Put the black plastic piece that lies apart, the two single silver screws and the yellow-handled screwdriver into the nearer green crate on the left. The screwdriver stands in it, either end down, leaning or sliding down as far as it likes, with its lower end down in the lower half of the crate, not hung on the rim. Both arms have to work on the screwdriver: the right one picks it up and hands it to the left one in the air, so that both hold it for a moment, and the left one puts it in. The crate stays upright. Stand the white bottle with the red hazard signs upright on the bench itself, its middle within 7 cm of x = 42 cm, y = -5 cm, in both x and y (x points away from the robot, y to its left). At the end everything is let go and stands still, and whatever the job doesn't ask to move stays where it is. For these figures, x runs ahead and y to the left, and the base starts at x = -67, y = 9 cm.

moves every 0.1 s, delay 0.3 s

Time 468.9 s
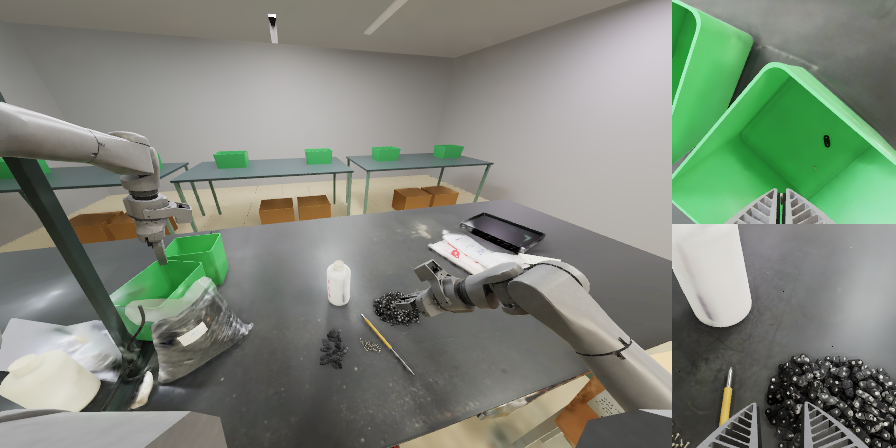C529 R555646359466580549582500557028e606598248 L355617371476597500565516426002e405499299 E500530

R503508489495501494500 L488538486503482501500
R500509486494500495500 L490538485503483501500
R503508487495500494500 L491539484502486501500
R500509484494500493500e511485518 L491539484501488501500
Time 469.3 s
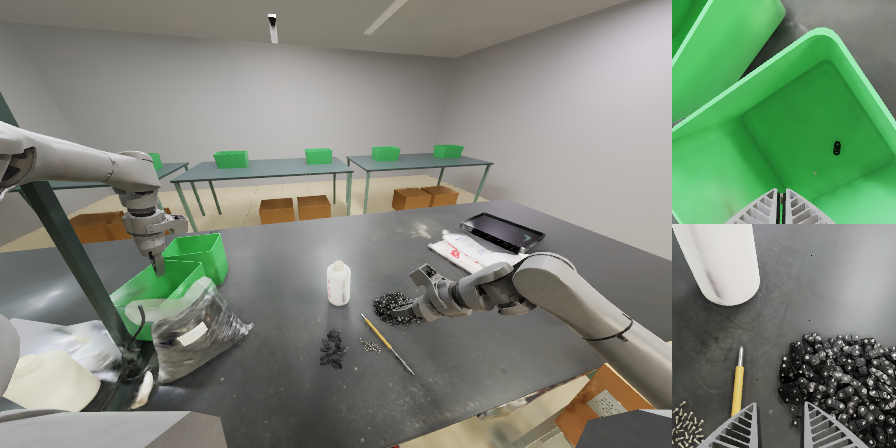C529 R553650352470585543582500557028e613592252 L350629369475597500581520445002e405508302 E500530

R499509483493501493500e508487521 L492538485501491501500
R502506489494502493500 L492538485500494501500
R499512490494501493500 L492538485500497500500
R495518490494500494500e500494519 L492538487
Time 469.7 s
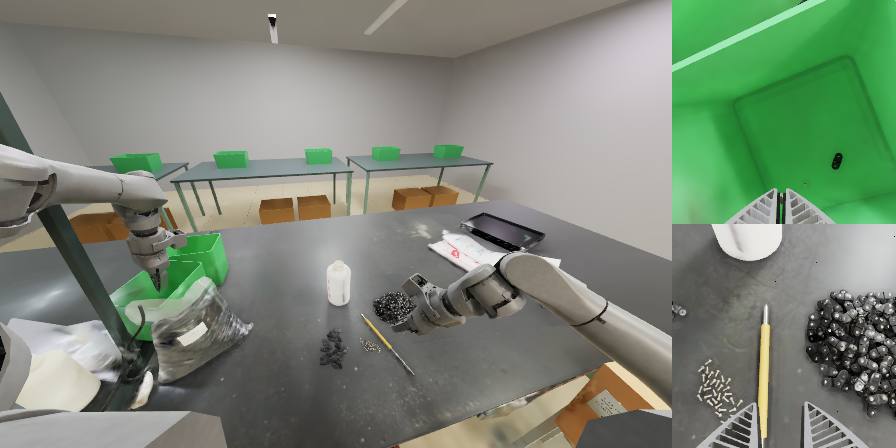C529 R552655343477592533582500557028e616588258 L348643365475597499589523460002e404516304 E500530

R494520500497500497500e500496513 L493535489
R499516512 L495530491
R498516509 L496524493
R496510503e503495505 L498514497
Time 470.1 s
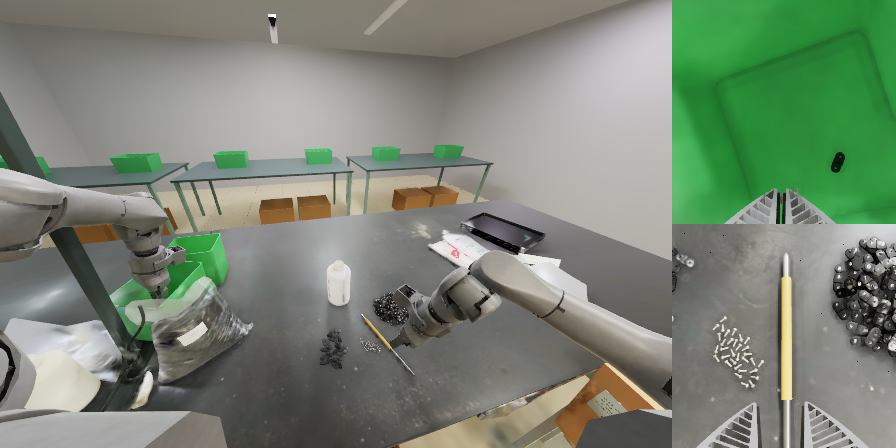C529 R550664337484596524582499557028e616587264 L345657361475597499590523463002e403524304 E500530

R496508500e508490506 L498512498
R502503510 L498512499
R501503509 L498512498
R500504505 L499510499
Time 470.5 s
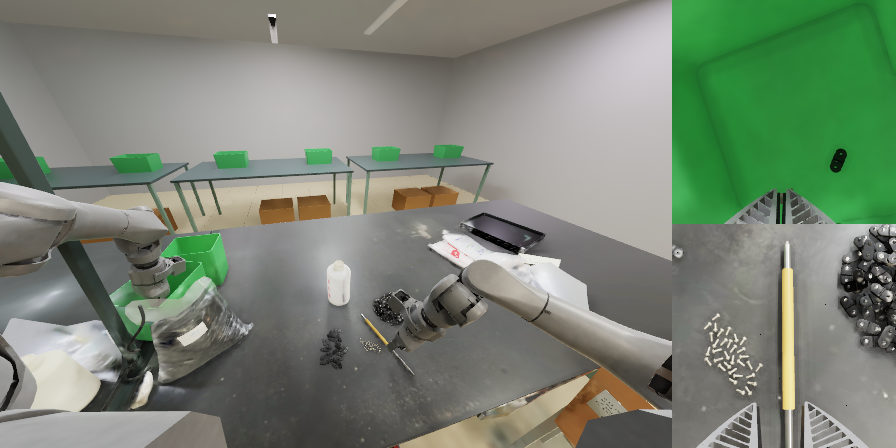C529 R548670338484596524582499557028e615587265 L344664358475597498590523463002e403529305 E500530

R498503503e507489508 L499509500
R498503503e509486509 L499507500
R503497511 L499506500e498508498
R501498509 L499506500e498508498
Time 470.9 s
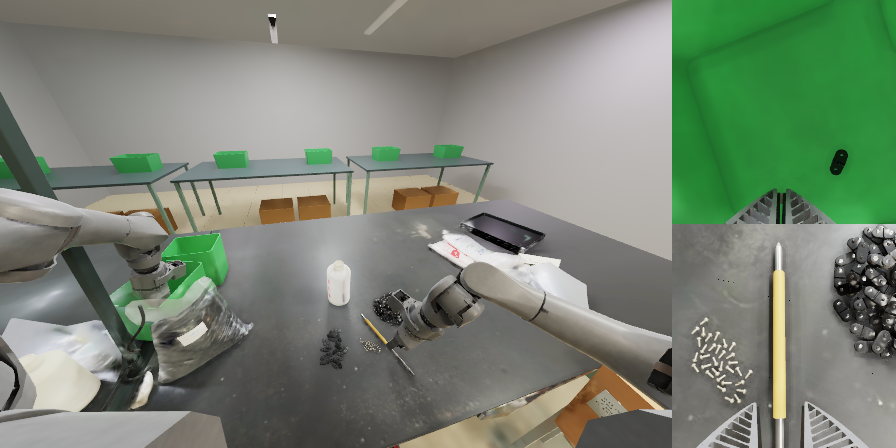C529 R548673338484596524582500557028e616585266 L344667357475597498590523463002e403531305 E500530

R501501504 L497508493
R500501503e504493506 L497506494
R499500503e504492506 L499504498
R502495508 L500502500
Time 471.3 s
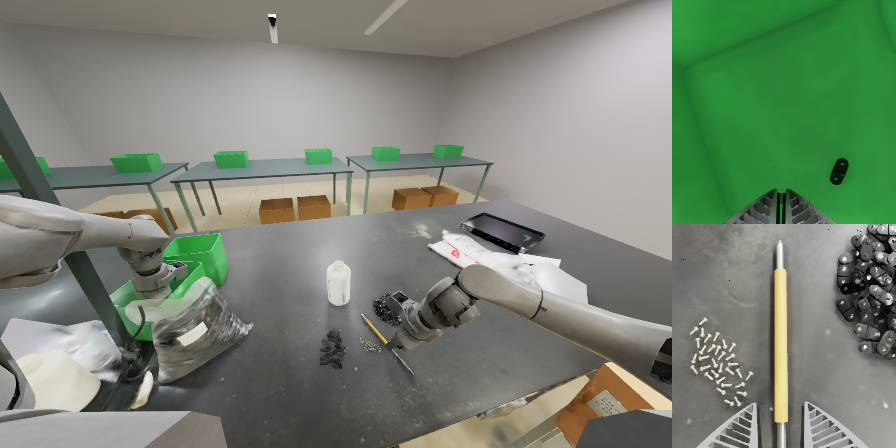C529 R548673340485596525583499556028e618583268 L344669357475597499590523463002e403533305 E500530

R500496504
R499498501
R499498501
hold
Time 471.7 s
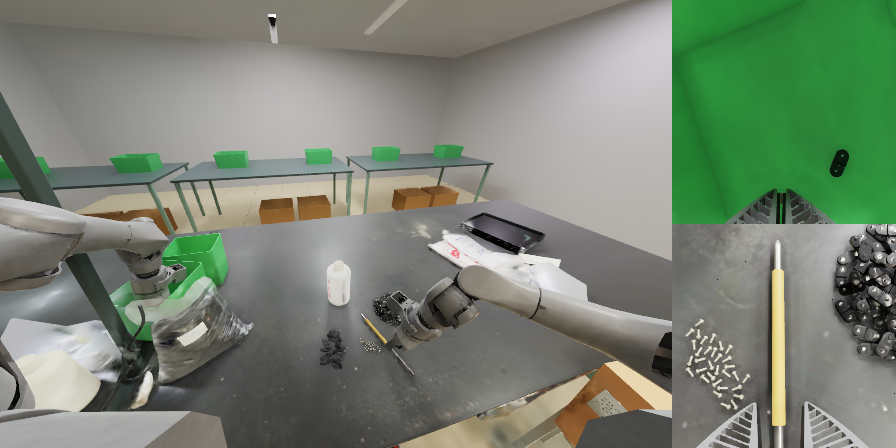C529 R548673341485596525583498556028e619581269 L343670356475597498590523463002e403534305 E500530

hold
hold
hold
R499502501
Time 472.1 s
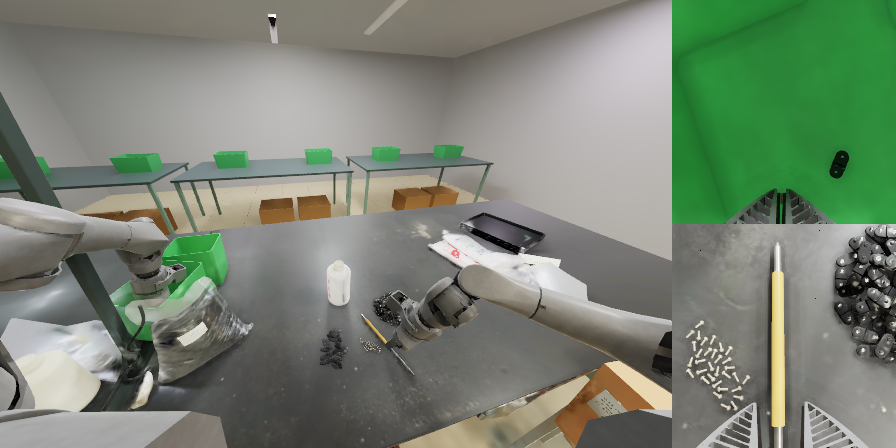C529 R548673341484596525583499556028e619582269 L343670357475597499590523463002e403534305 E500530

R498504501500501499500
R498504503
R497504503
R498503502e502496504
R500502502e504494504
R502498506
R501500504
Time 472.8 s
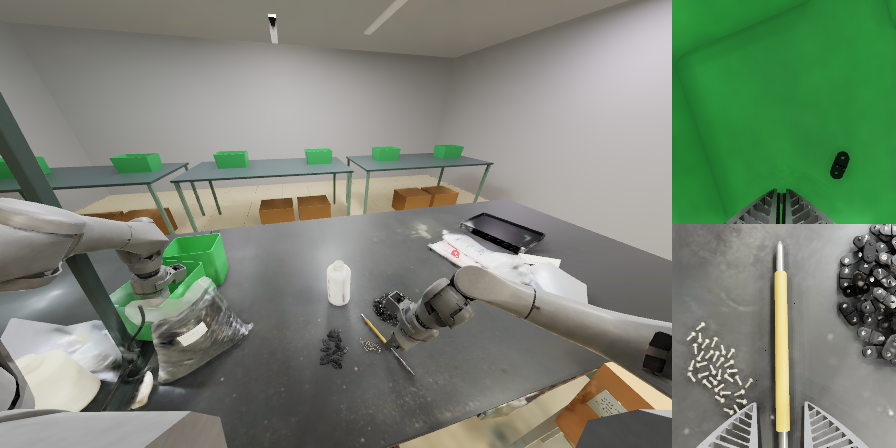C529 R547675340485596524583498556028e618582270 L343670357475597499590523463002e403534305 E500530

hold
R501501502
R501502501
R501502501
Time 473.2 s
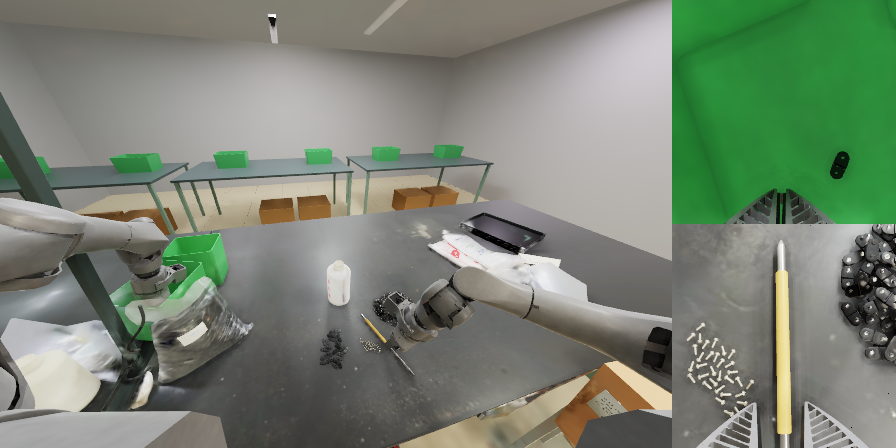C529 R547675341485596525583498556028e619581271 L343670357475597499590523463002e403534305 E500530

R500502500e503495502
R500502500e503495502
R500500500500500500500
R500500500
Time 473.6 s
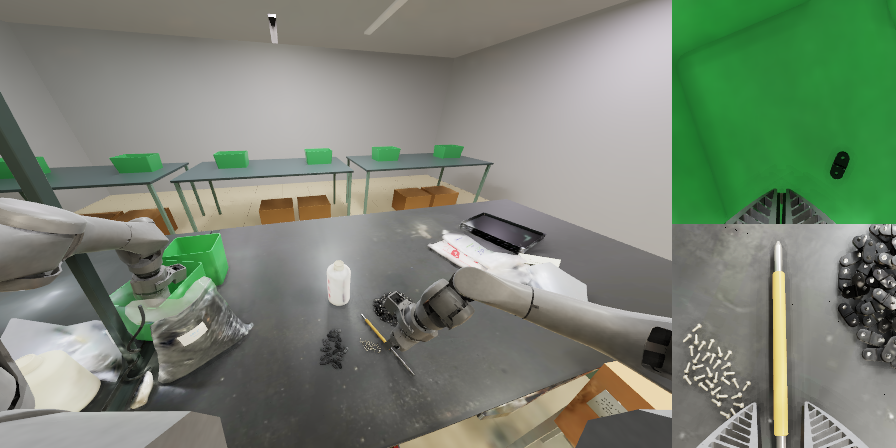C529 R547676340485596525583498556028e619581271 L343670357475597499590523463002e403534305 E500530

R501499501
hold
hold
hold
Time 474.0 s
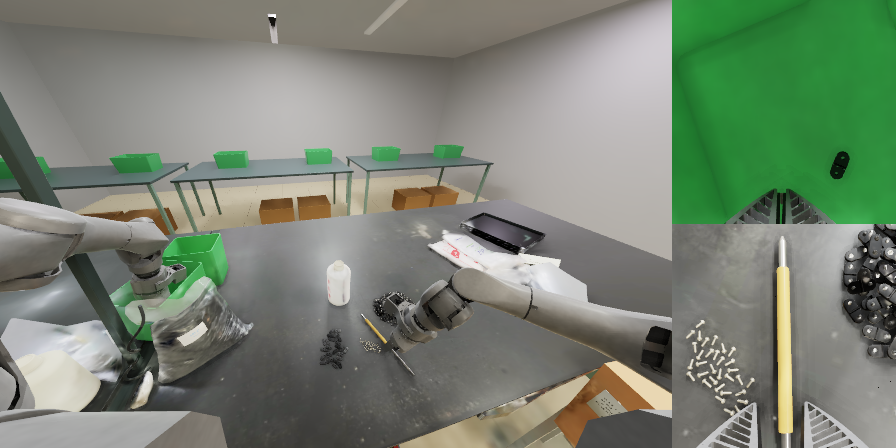C529 R547676341485596525583498556028e619581271 L343670357475597499590523463002e403534305 E500530

R500499501501500500492 L500500500500499500540
R500499501501500500492 L500500500500499500540
R500500500500500500485 L499500499499500500526
R501501500500500500488 L499500499499500500506
R501501500500500500491
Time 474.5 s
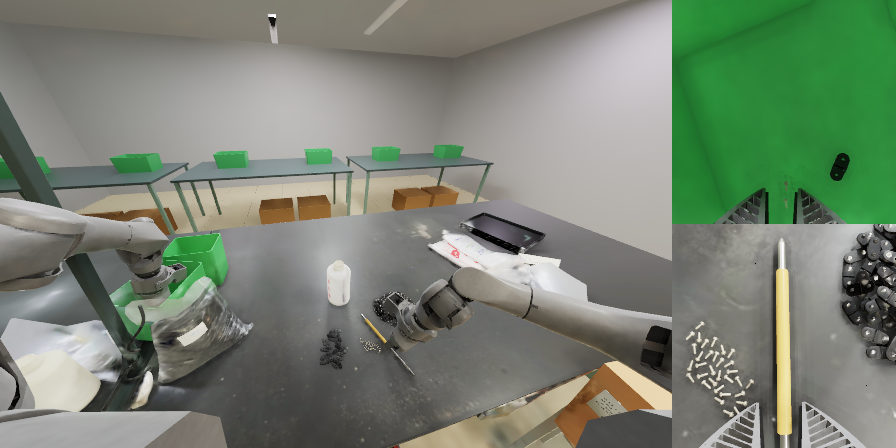C529 R547675341485596525583498556020e619581271 L344670357475597499590523463038e403534305 E500530

R500500500500500500493
R501500500500500500495
R501500500500500500495
hold
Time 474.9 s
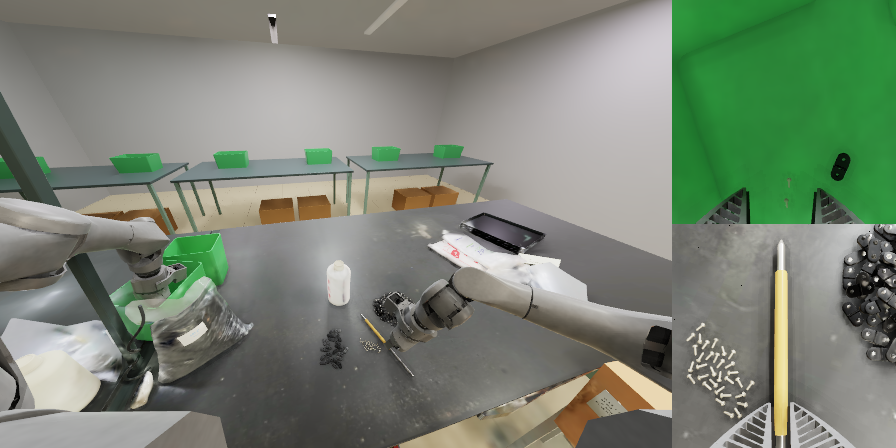C529 R547675341485596525583498556009e619581271 L343670357475597498590523463042e404534305 E500530

hold
hold
hold
R500494500
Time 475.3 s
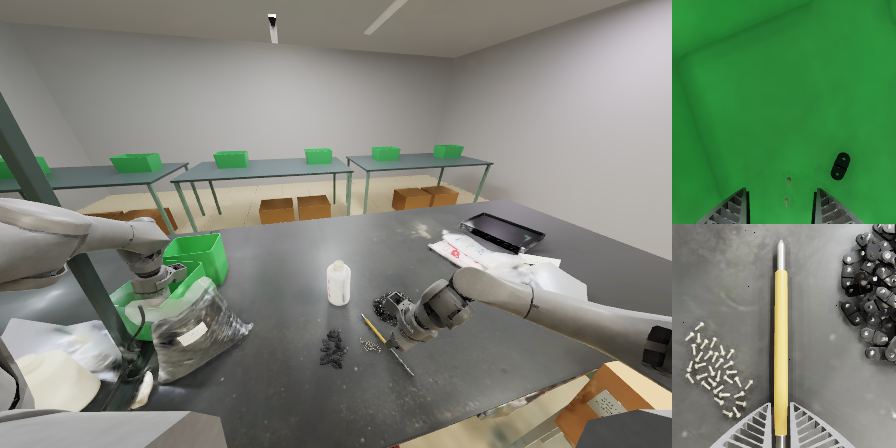C529 R547675341485596525583498556009e619580271 L343670357475597498590522463042e404534306 E500530

R500487500
R500481500
R500480502
R500482502
R501489502
R501491503e505489506
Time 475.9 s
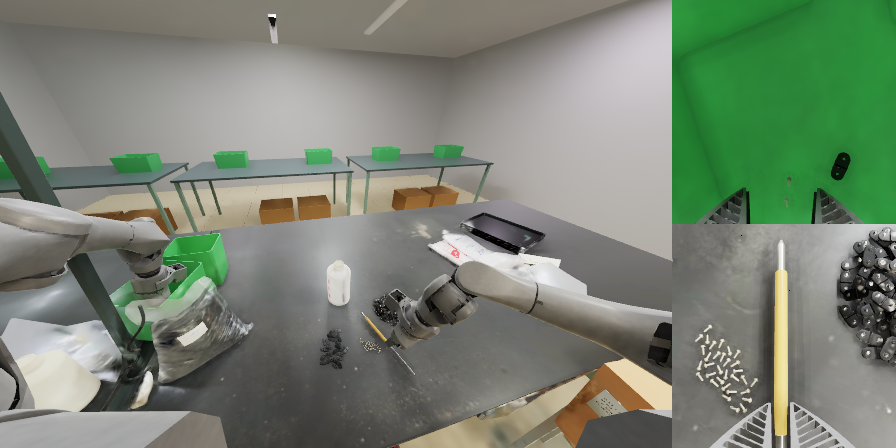C529 R547670340485596525583499556009e620579272 L343670357475597498590522463042e404534306 E500530

R500491502e506488507
R500488505
R500490504
R499493501
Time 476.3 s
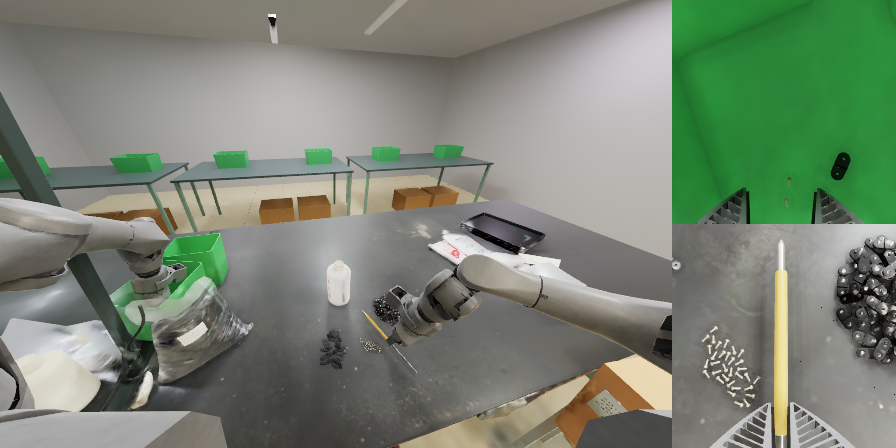C529 R547666340485596524583499556009e621576273 L343670357475597498590522463042e404534306 E500530

R499493501
R500493501
R500493502e504491505
R500495502e504490505
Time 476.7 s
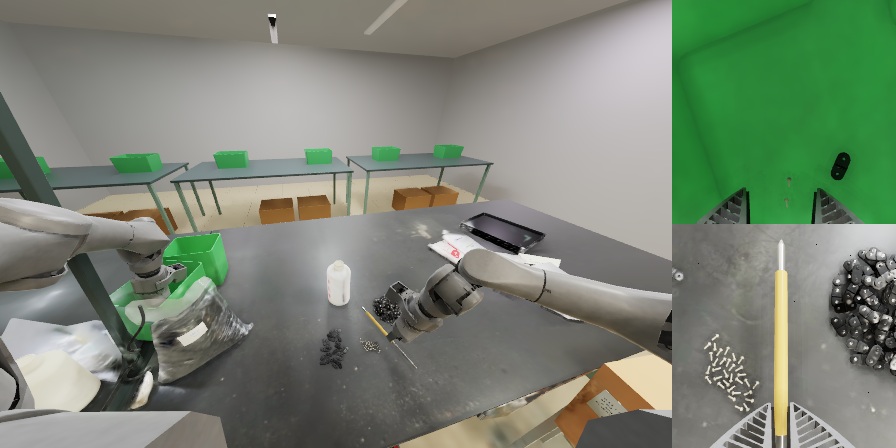C529 R547664341485596525583498556009e622574274 L343670357475597498590522463042e404534306 E500530

R500495504
R499496503
hold
hold
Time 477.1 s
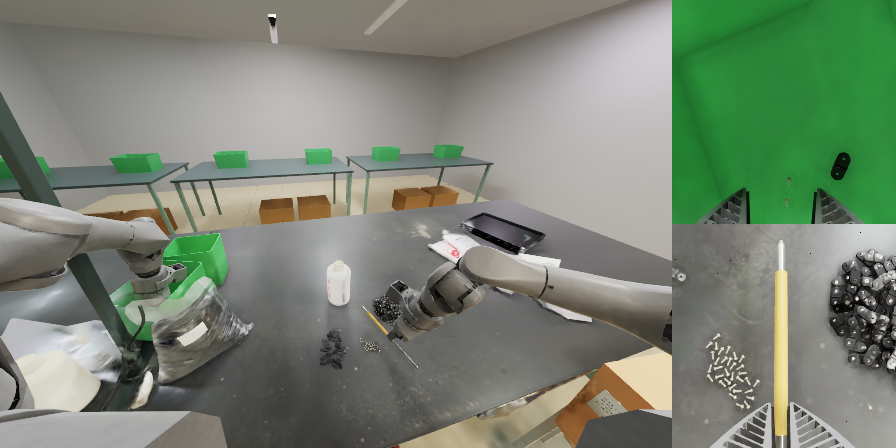C529 R547662341485596525583498556009e623572275 L343670357475597498590522463042e404534306 E500530

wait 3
R490497498502500502493
R481493495505499505493
R474491492507497507493
R470491490507497508493 L500499500
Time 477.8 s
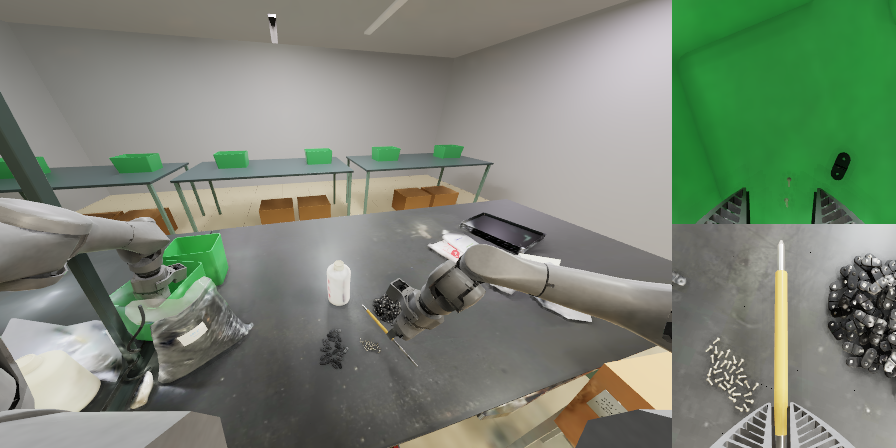C529 R545661341484595526583499556009e624571274 L343670357475597498590522463042e404534306 E500530

R467490490507497509493 L502489503
R467490490507497509493 L503479507
R467489492507497509493 L504470510
R466489493507497509493 L504465511
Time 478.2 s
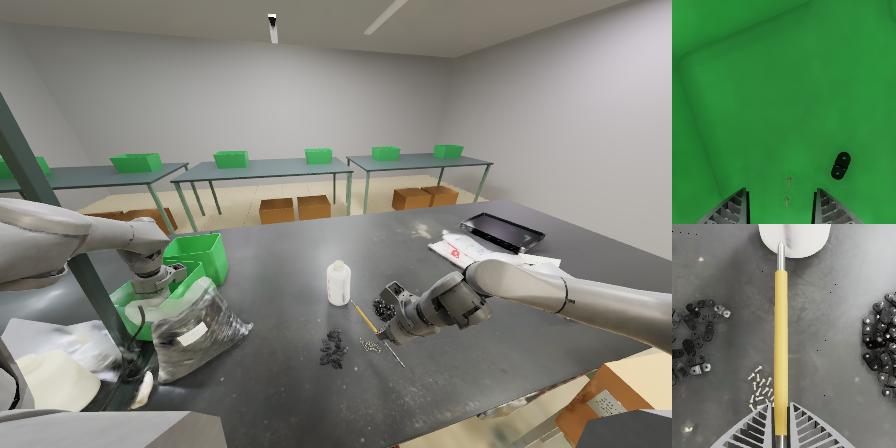C529 R533656339472589535581501559009e626571269 L344669357475597498590522462042e404533305 E500530

R466488495508497510493 L504463512
R466489495507497510493e498512482 L504463513
R467490495506497509493e495515484 L504463513500501500500
R464492494506497509493 L505462513500502500500
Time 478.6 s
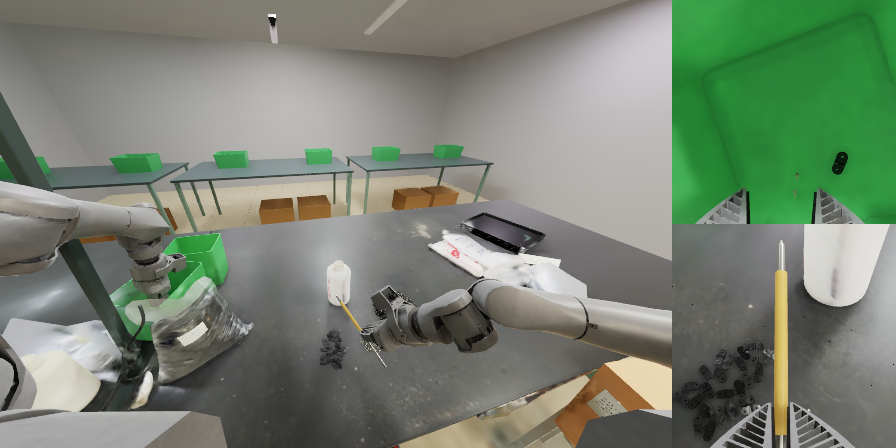C529 R520651338460580544577504563009e627573263 L345657361475597498590522462042e403526305 E500530

R464489498507497509493 L506462512500505500500e497479494
R464488500506497509493 L506462512499507500500e497480493
R465487503506497509493 L507463510498509499500
R466487506507497509493 L507463509498511500500
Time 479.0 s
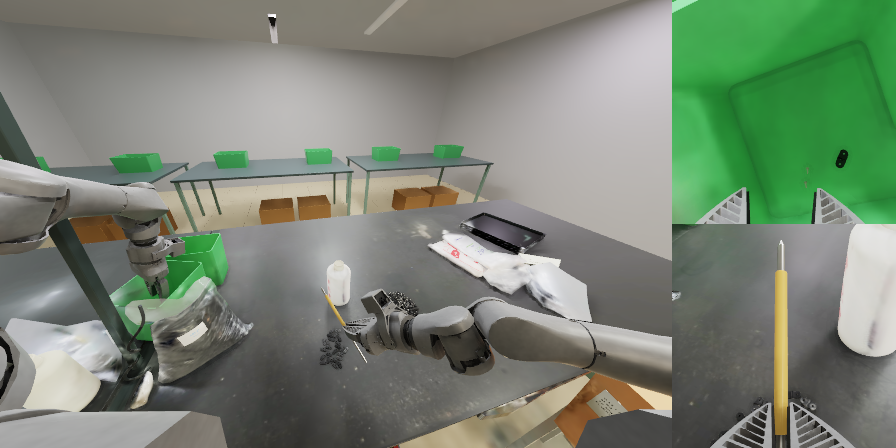C529 R507646338449570550574506567009e625577259 L346643365474597498588522458042e404518304 E500530

R467488508507497509493 L508462511498514500500
R467488509506497509493 L509461513497515499500
R468487511506497508493 L509461513497515499500
R468487513506498508493 L508461513498515499500
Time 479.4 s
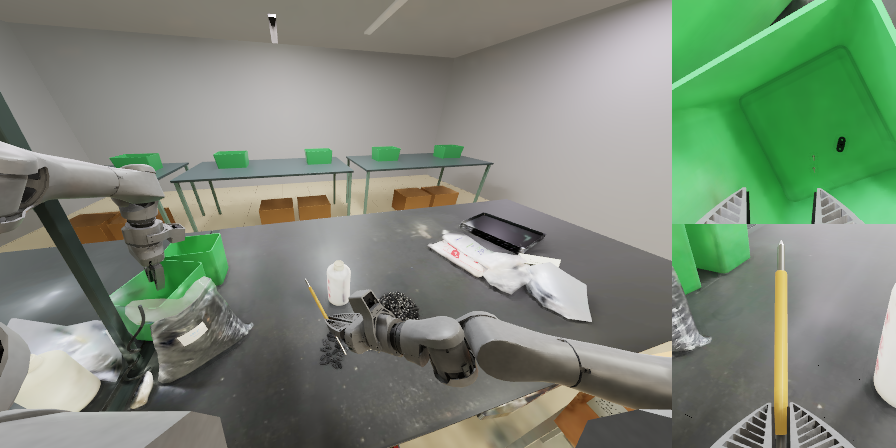C529 R493640341439557554570508571009e621583257 L348630367474596497581520444042e403510302 E500530

R469486515506498508493e479521499 L512462512499513499500
R469486516506497508493e478520500 L516464512499510498500
R470487515506497508493 L521467512500507497500
R470487516506498508493 L522469512501504497500
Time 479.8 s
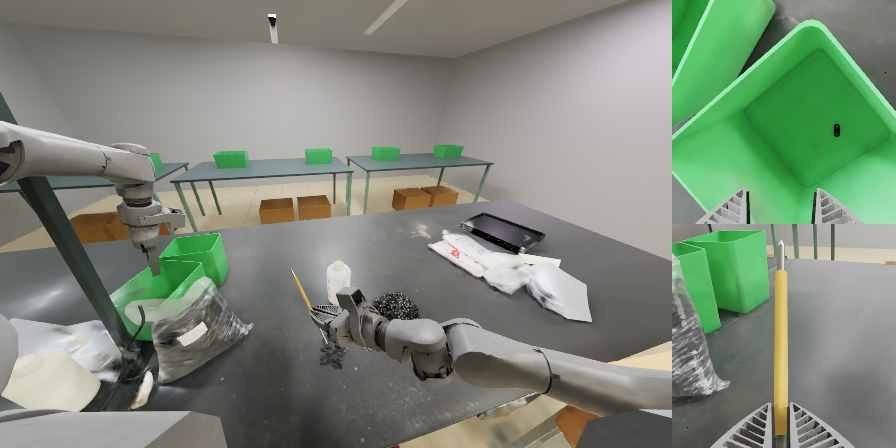C529 R481634346431545557567509574009e615590257 L350616370474597498568516429042e404503300 E500530

R469486517506498508493 L526472511502501497500
R469484518507498507493 L529475511502500496500
R470484518507498507493 L531477509503498495500e512481500
R469484518507497508493 L530477508503497495500e513481499
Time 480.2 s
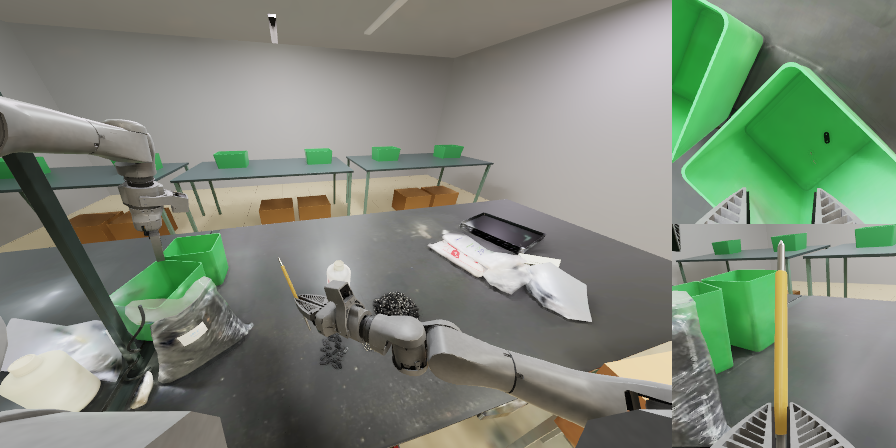C529 R469630352425532557563510577009e606596259 L359604374478598499564514424042e406496298 E500530

R469484518507497508493 L530473510504497496500
R470484518507498508493 L533477506504497494500
R470484517507498508493 L535482500504496492500
R469484517506497507493 L535484497504495491500
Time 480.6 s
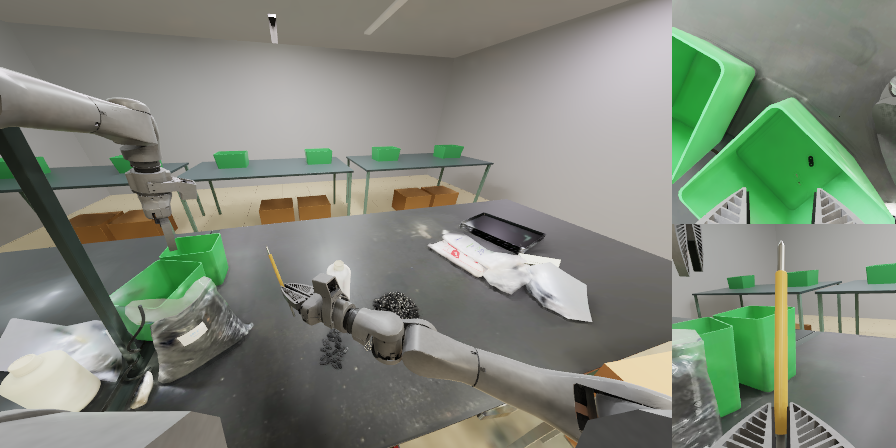C529 R457624359420519557559509580008e596601262 L371596377485599502567512427042e409490297 E500530

R469484517506497507493 L534487493505494490500
R469483518507497508493e460507509 L534489491506494489500e487487474
R469484517507498508493e457506509 L533491488506493488500e484490471
R469484517507498508493 L532489489506494489500
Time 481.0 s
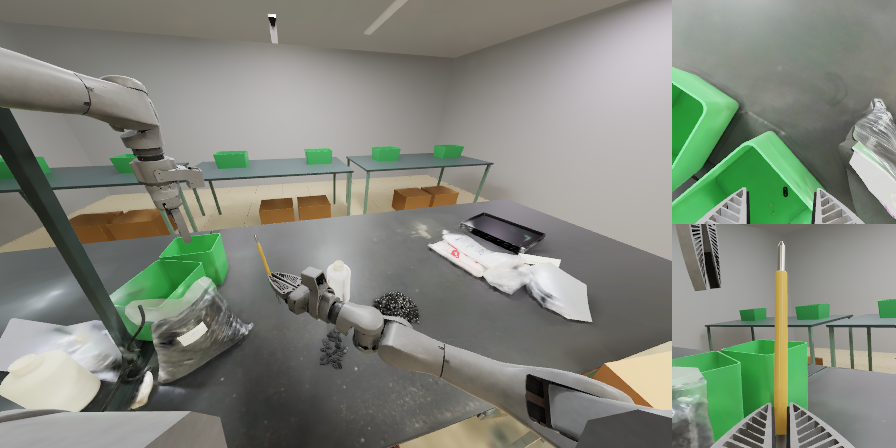C529 R446618366417506555556507583008e584605266 L385591376496600506572507431042e406486291 E500530

R468483516507497507493 L534492488506494488500
R469483517507497507493 L534493487506493488500
R470483516507498507493 L533494492505494489500
R471485514506498507493 L533494499505495491500
